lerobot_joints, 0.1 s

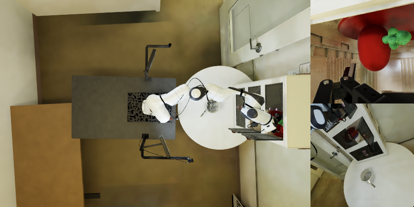R joints 36 80 -102 -64 101 138 -14, 915 -111 636, 85 -30 -43, 35 94 4, 89. Camera -9 73 2016, -1 -2 -100, 100 1 -1
{"j1.pos": 36.0, "j2.pos": 79.7, "j3.pos": -101.7, "j4.pos": -64.5, "j5.pos": 101.2, "j6.pos": 138.4, "j7.pos": -14.1, "grip.pos": 100}

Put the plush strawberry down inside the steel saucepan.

{"j1.pos": 26.5, "j2.pos": 81.9, "j3.pos": -102.3, "j4.pos": -51.8, "j5.pos": 98.2, "j6.pos": 138.9, "j7.pos": -7.6, "grip.pos": 100}
